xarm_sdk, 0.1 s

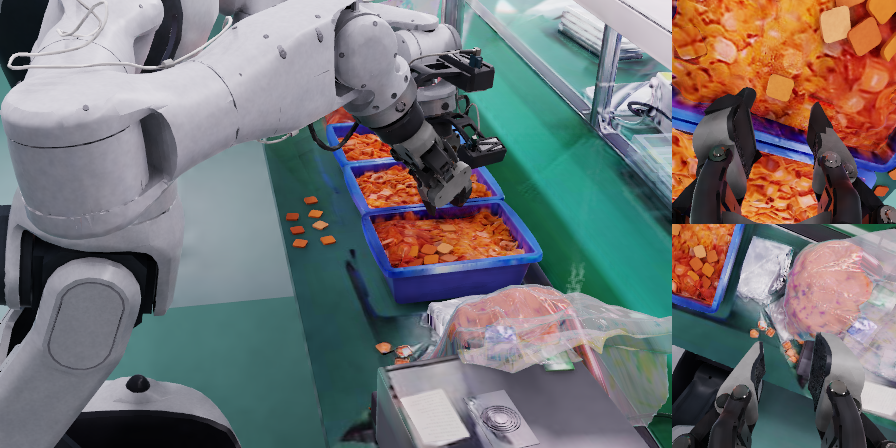R 380 -283 300, 54 21 -82, 36 -93 0, 36. L 472 14 100, 11 -28 -95, -93 -36 -1, 36. Camera 107 -1176 787, 14 85 -51, 99 -16 0
right.set_servo_cartesian([379.6, -283.0, 299.7, -179.8, -35.1, 21.2])
right.set_gripper_position(251)
left.set_servo_cartesian([471.7, 14.2, 100.4, -179.6, -17.3, -69.0])
left.set_gripper_position(253)

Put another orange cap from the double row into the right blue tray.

right.set_servo_cartesian([379.5, -282.9, 299.5, -179.8, -35.0, 21.2])
right.set_gripper_position(263)
left.set_servo_cartesian([450.1, 35.3, 106.4, -179.5, -17.6, -69.1])
left.set_gripper_position(263)
